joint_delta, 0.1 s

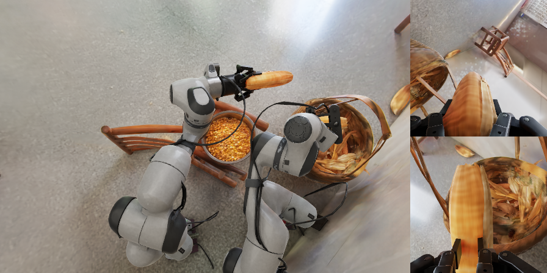R joints -43 -71 19 -145 -4 104 68, 255 -397 514, 19 -56 -81, -95 10 -29, 24. L joints -50 -6 16 -116 -86 131 -26, 475 -236 527, 8 -96 -25, 64 -14 75, 55. Camera 49 72 1412, 27 -6 -96, -22 -98 0

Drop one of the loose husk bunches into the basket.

R474445456351425649469477 L500496499500509506699460
